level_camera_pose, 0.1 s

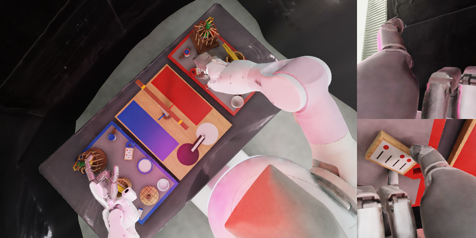R 99 979 314, 0 100 -1, 17 -1 -99, 33, tips -48 -73 199, -47 -117 200, -25 -78 96, -5 -80 91, 13 -87 81. L -254 761 -88, 28 -12 95, -89 32 31, 95, tips -61 43 197, -63 155 196, -27 76 99, -5 79 94, 13 84 84. Camera 1010, 0 100 9, 100 0 0
R525745328500600499517499401033t500500500i500500500m500500500r500500500l500500500 L437690228528488595411532531095t500500500i500500500m500500500r500500500l500500500

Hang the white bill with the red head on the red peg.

R525743328499600498518499402000
